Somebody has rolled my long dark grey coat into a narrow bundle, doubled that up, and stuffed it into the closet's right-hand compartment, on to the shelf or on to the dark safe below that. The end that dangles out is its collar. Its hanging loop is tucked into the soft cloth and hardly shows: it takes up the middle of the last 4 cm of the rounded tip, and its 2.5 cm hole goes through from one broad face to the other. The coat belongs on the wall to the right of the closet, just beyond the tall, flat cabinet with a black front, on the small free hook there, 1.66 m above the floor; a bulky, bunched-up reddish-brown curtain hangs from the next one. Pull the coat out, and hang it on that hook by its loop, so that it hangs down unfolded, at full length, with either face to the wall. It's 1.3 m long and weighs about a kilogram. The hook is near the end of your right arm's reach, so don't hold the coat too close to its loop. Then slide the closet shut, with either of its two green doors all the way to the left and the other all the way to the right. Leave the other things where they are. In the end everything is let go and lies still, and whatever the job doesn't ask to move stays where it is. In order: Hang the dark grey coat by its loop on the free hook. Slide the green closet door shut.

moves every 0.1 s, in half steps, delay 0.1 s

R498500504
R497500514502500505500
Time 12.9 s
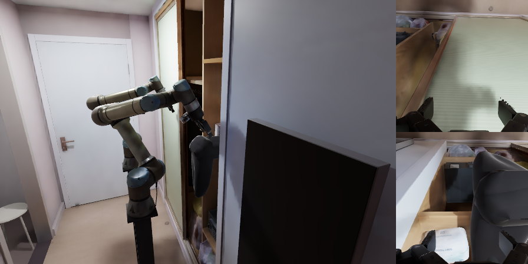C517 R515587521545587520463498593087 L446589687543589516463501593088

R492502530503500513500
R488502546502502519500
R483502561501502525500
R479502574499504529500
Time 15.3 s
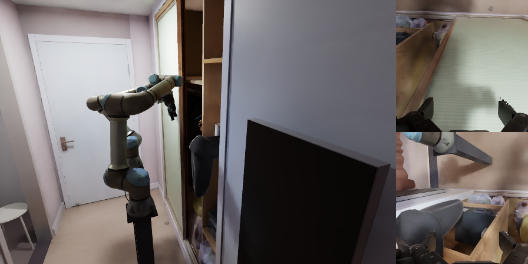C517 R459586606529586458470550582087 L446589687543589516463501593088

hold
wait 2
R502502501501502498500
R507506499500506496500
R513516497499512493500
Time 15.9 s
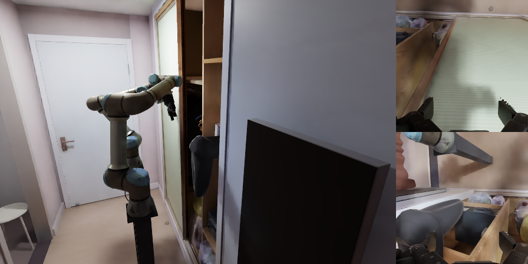C517 R459586606529586458471550582087 L446589687543589516463501593088

R520526492498518490500
R526536488497524487500
R531544487496530482500
R535550484496534478500
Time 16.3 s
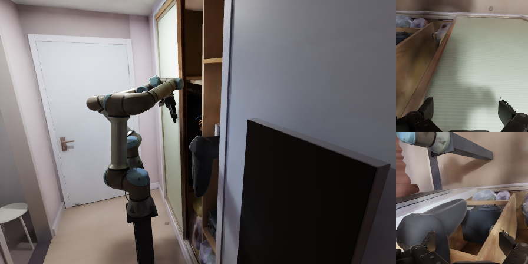C517 R462591605530583454485552584087 L446589687543589516463501593088

R538556481495538475500
R541560476496540473500
R544564475495540470500
R545566469495540466500
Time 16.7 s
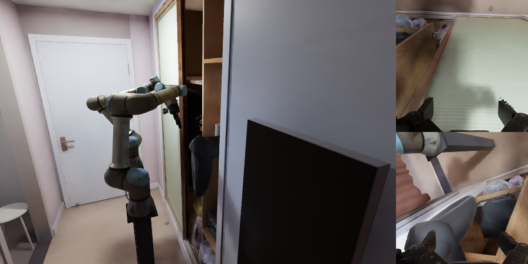C517 R469601601530577444513555583087 L446589687543589516463501593088

R544566466494542463500
R543568463495542462500
R542568461496540460500
R541568458496538458500
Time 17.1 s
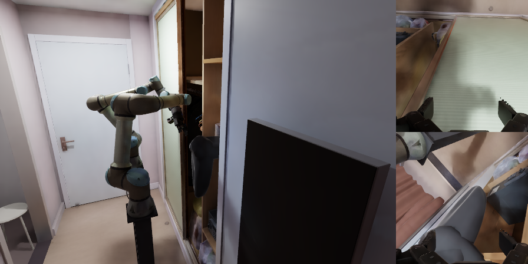C517 R477613595531568433546550573087 L446589687543589516463501593088

R539564457496536458500
R537562458496534458500
R533560456496530460500
R530558454496528460500
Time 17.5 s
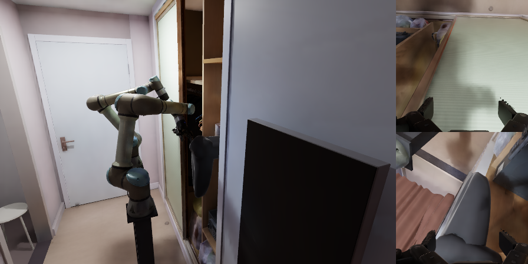C517 R484624588532558425573536559087 L446589687543589516463501593088

R526552457496526462500
R524548461497522465500
R521542463496520467500
R517538466496516471500
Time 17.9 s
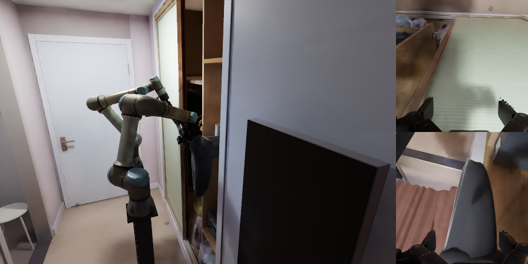C517 R488634580533548419587518545087 L446589687543589516463501593088

R513532469497514474500
R511526474498510481500
R507518481498506486500
R505512489500504491500
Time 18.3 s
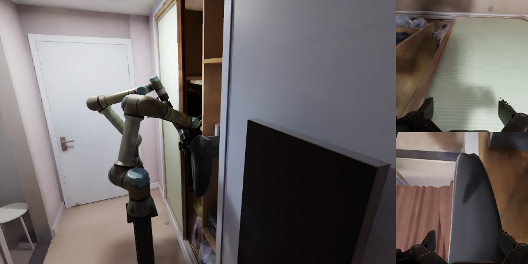C517 R491639575533542415592504538087 L446589687543589516463501593088

R503506495
R502502496
hold
hold
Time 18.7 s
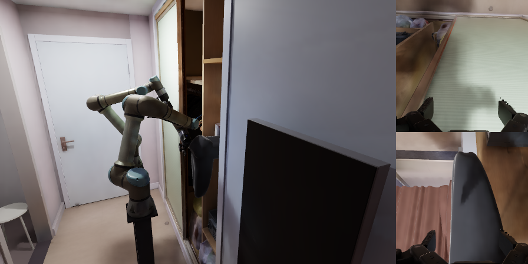C517 R491640574533541415593501537087 L446589687543589516463501593088

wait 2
R506508492
R513514487
R520518483499500502500
R521518484
R522518482
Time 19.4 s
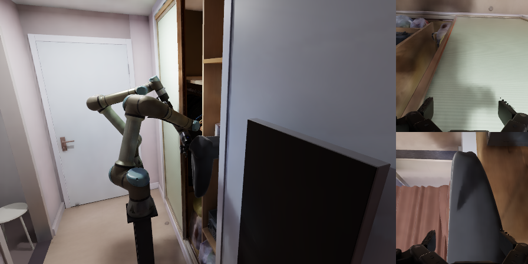C517 R494642572533541415593502537087 L446589687543589516463501593088

R521520481
R515514487
R513512484501500503500
R513514479
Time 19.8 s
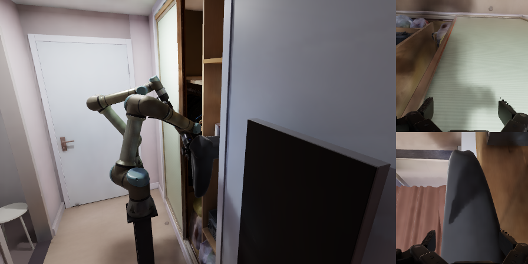C517 R497645569533541415593502537087 L446589687543589516463501593088

R512516472
R513514475
R512512477
R512512477
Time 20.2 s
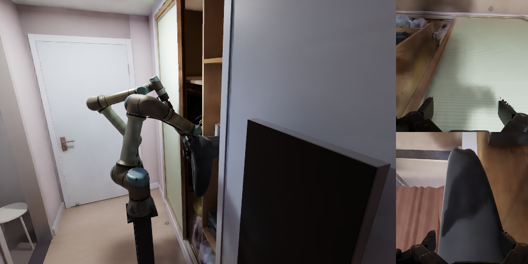C517 R499648565532542415593503537087 L446589687543589516463501593088

R510510480
R507508481
R506506483
R505506485
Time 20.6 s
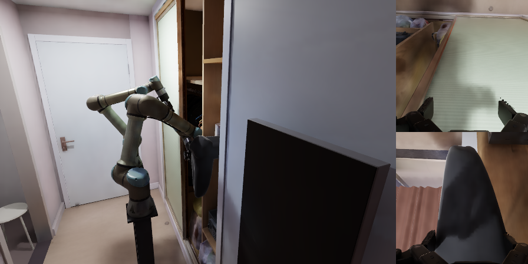C517 R501650561532542415593503537087 L446589687543589516463501593088

R507506486
R506506487
R504504488
R503504490
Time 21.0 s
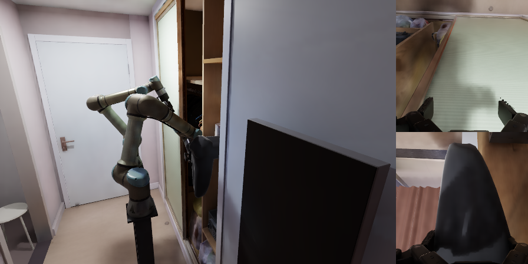C517 R502651559532542415593503537087 L446589687543589516463501593088

R503504490
R504504491
R504502493
R504502493
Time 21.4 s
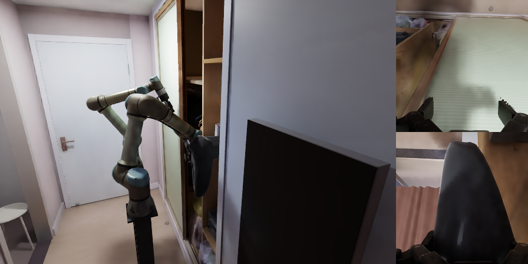C517 R503652557532542415593503537087 L446589687543589516463501593088

R503502495
R503502495
R503502495
R501502494
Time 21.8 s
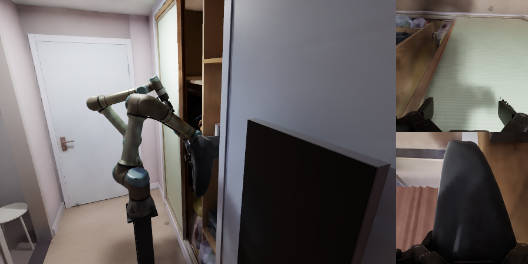C517 R503653556532542415593503537087 L446589687543589516463501593088

R501502494
R502500496
R503502495
R502502496
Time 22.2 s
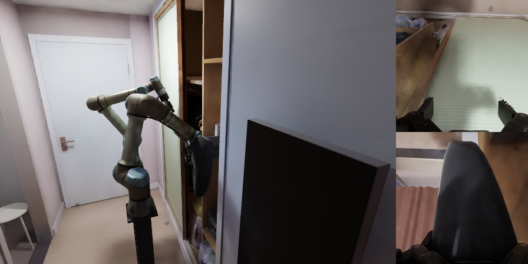C517 R503653555532542415593503537087 L446589687543589516463501593088

R503502495
R502500496
R503500495
R500502496
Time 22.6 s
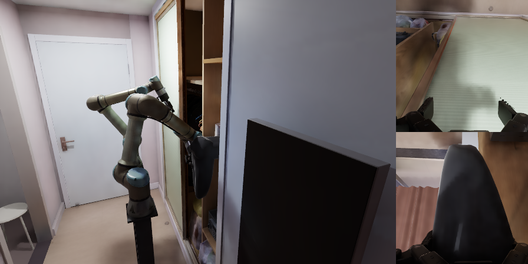C517 R504653554532542415593503537087 L446589687543589516463501593088

R502500496500500500460
R501500498500500500460
R500498500500500500460
R500500500500500500460
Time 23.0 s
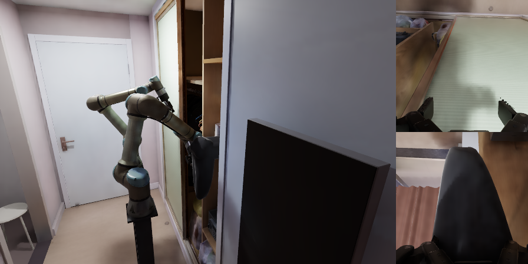C517 R504654554532542415593503537062 L446589687543589516463501593088

R500500500500500500460
R500500500500500500460
R500500500500500500460
R500500500500500500460
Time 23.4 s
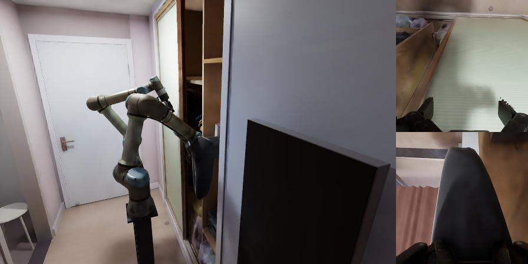C517 R504654554532542415593503537048 L446589687543589516463501593088

R500500500500500500460
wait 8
R487476498499500502490
R476452495496500504490
R466424492495500506490
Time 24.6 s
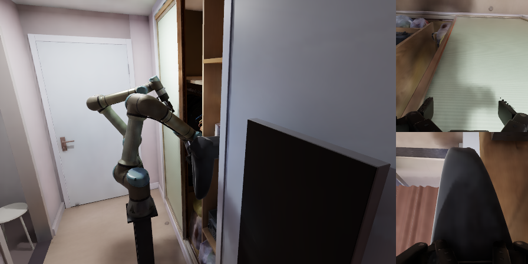C517 R503652553532541415593505537048 L446589687543589516463501593088

R466416492495500506490
R465402489496498507490
R465396489496498509490
R466390487496498509490
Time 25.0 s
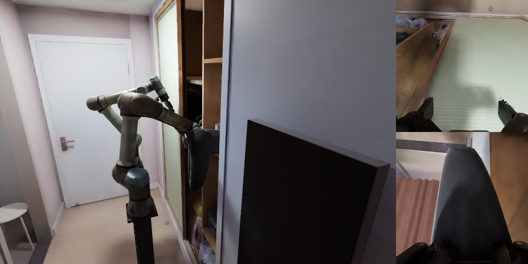C517 R496636551530540413592510537048 L446589687543589516463501593088

R468388488496500509490
R470388487497500510490
R470386487497500510490
R471388486498498508490
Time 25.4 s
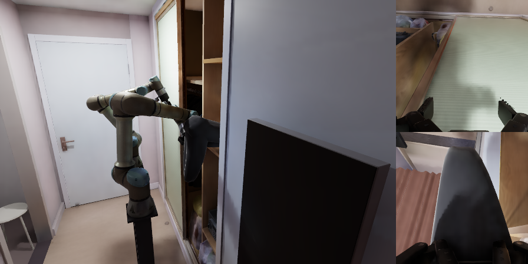C517 R490616549528539412591517537048 L446589687543589516463501593088

R471388486496498507490
R474388485498498508490
R474386485498498508490
R476386481499498506490
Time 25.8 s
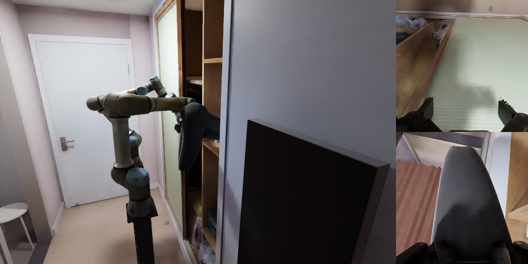C517 R485596546526539412590523537048 L446589687543589516463501593088

R476386481499498506490
R479388480499498506490
R480386481499498506490
R481386479499498506490
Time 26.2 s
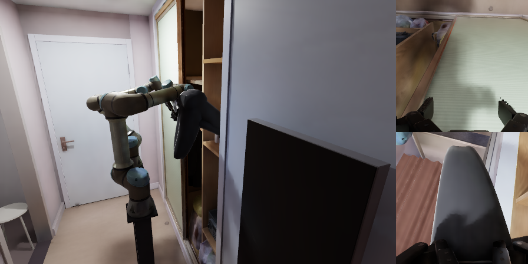C517 R481575543525540412589527538048 L446589687543589516463501593088

R484386479501498507490
R487388471503496508490
R490388466504496506490
R493392456504494506490
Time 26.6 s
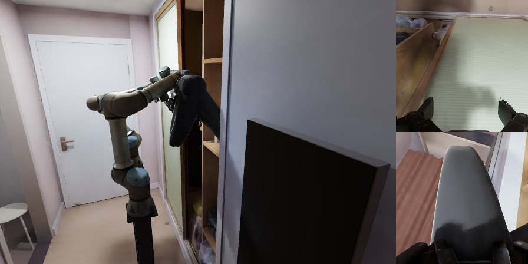C517 R478555538525541412586531539048 L446589687543589516463501593088

R494396450506494505490
R492406440506490505490
R488412434507490504490
R485422428505488503490
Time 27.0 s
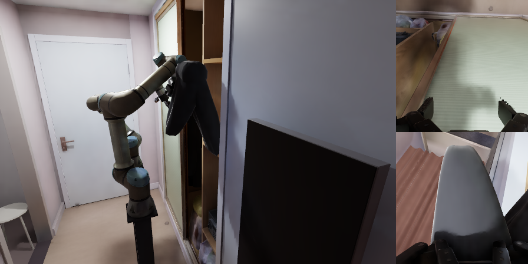C517 R476537529527545415583533544048 L446589687543589516463501593088

R484426425506486501490
R482436424504484500490
R483440422503484499490
R486458439500488500490
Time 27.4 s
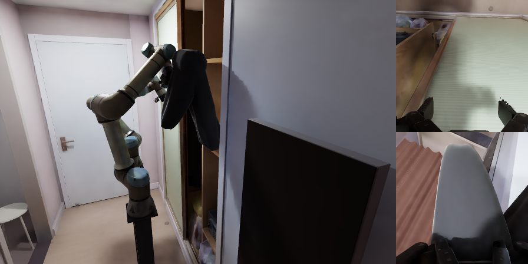C517 R473524515534549419579533553048 L446589687543589516463501593088

R492474458500492500490
R496484476
R498484477499496497490
R497484479
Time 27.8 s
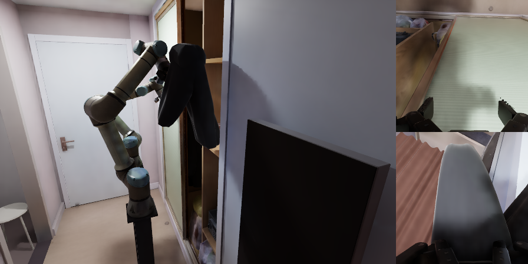C517 R471520508537549421576533556048 L446589687543589516463501593088

R496486480498496499490
R497488483500496500490
R499492488
R501494489
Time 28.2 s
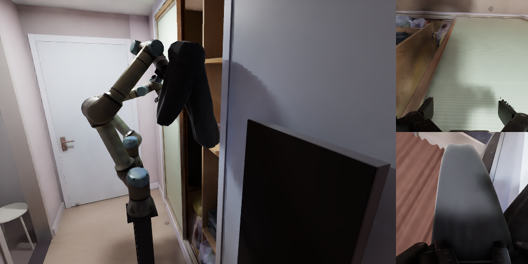C517 R470518504539549422575533558048 L446589687543589516463501593087

R503494490
R502492487
R502492487
R502492487498498499490
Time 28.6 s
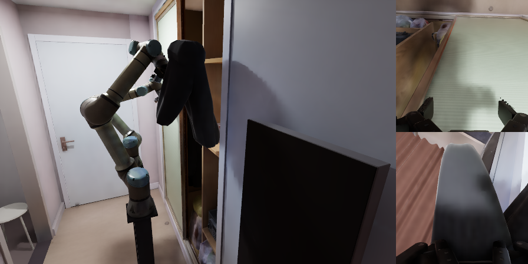C517 R470517503540549422574533558048 L446589687543589516463501593087

R501492489
R500492491
R502494492
R502494492
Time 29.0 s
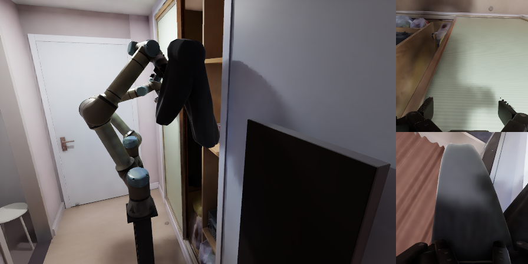C517 R470516501540548422574533559048 L446589687543589516463501593087

R502496492
R501494494
R503496495
R503494495
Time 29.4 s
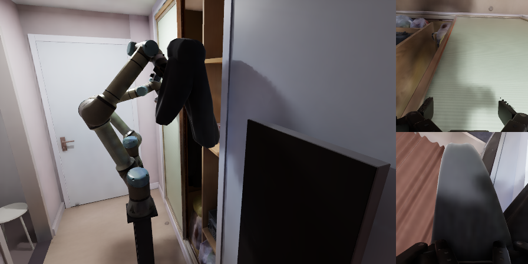C517 R470515500540548422574533559048 L446589687543589516463501593087

R501494494500498500490
R501494494
R501496494
R503496495
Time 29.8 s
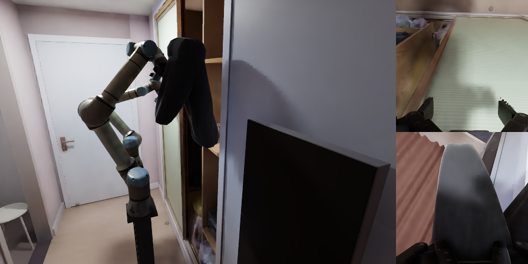C517 R470515499541549423573534559048 L446589687543589516463501593087

R500496496
R500494496
R501494494
R503494495
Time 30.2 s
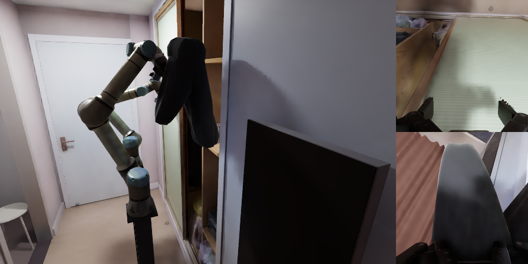C517 R470514498540549423573534559048 L446589687543589516463501593087

R502496496
hold
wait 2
R499496488495500502490
R498494477492500507490
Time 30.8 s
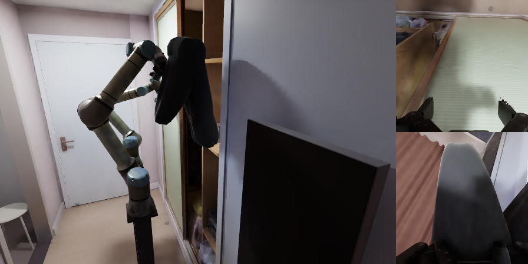C517 R470514497541548422573534559048 L446589687543589516463501593087

R496492467488498510490
R496492467491498509490
R496494467491498509490
R498494472492500507490
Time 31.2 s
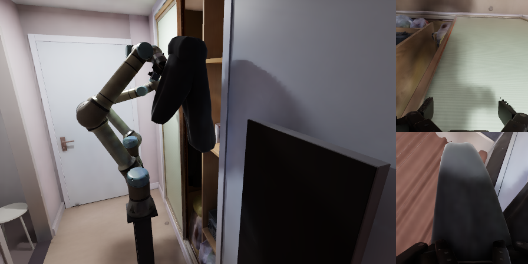C517 R470513492539546420570541558048 L446589687543589516463501593087

R498494472493500510490
R496492471493500510490
R495494466494500513490
R494494468495500511490
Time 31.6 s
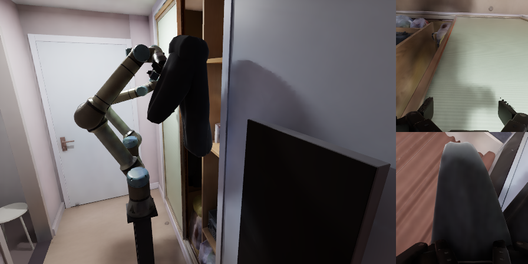C517 R469512487536545418568548556048 L446589687543589516463501593087

R496494476496500507490
R497496479496500507490
R499498475497500510490
R496496467498502513490
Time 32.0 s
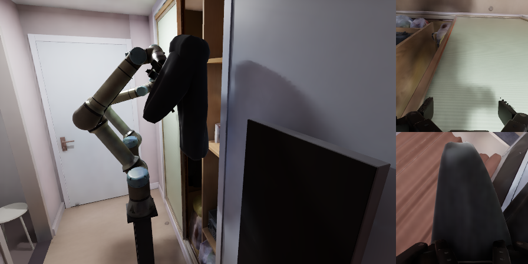C517 R469511482534544417565553554048 L446589687543589516463501593087

R496496471500502509490
R498496472501502507490
R501498471501500507490
R501496467501500507490
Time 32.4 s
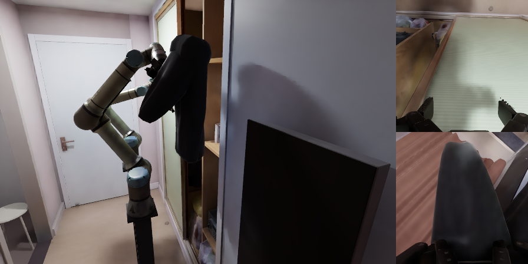C517 R468510476530546416562557554048 L446589687543589516463501593087

R502498470
R504496470498500504490
R504496470496500504490
R504494469494502504490
